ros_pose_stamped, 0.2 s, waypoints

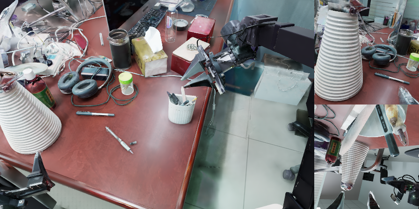R 391 -149 182, 5 85 -53, -98 -5 -18, 24. L 243 286 168, 100 -4 -2, -4 -99 11, 88. Camera -32 36 606, 64 -15 -76, -23 -97 0
right_pose: {position: {x: 0.3908, y: -0.1485, z: 0.1821}, orientation: {x: -0.663, y: 0.571, z: 0.292, w: 0.386}}
right_gripper: {position: 0.0236}
left_pose: {position: {x: 0.2428, y: 0.2864, z: 0.1676}, orientation: {x: 0.715, y: 0.025, z: 0.696, w: 0.052}}
left_gripper: {position: 0.0878}

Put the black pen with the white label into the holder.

right_pose: {position: {x: 0.4079, y: -0.1214, z: 0.1906}, orientation: {x: -0.659, y: 0.613, z: 0.272, w: 0.341}}
left_pose: {position: {x: 0.2427, y: 0.2864, z: 0.1677}, orientation: {x: 0.715, y: 0.025, z: 0.697, w: 0.052}}
